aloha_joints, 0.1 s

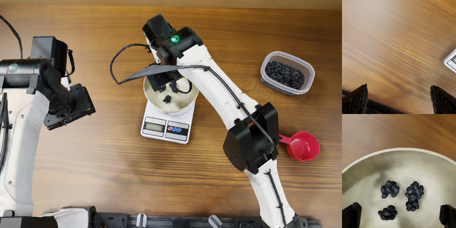R joints 36 138 131 -71 0 6, 421 51 115, 18 13 -97, 50 -86 -2, 72. L joints 3 86 83 -84 -2 -24, 262 269 213, 6 3 -100, 44 -90 0, 60. Camera 53 28 862, 32 1 -95, 2 -100 0
[0.054, 1.502, 1.451, -1.469, -0.042, -0.412, 0.65, 0.635, 2.402, 2.283, -1.240, 0.006, 0.106, 0.78]

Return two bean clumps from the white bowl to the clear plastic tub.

[0.054, 1.502, 1.451, -1.469, -0.042, -0.412, 0.66, 0.634, 2.538, 2.359, -1.264, 0.019, 0.148, 0.78]
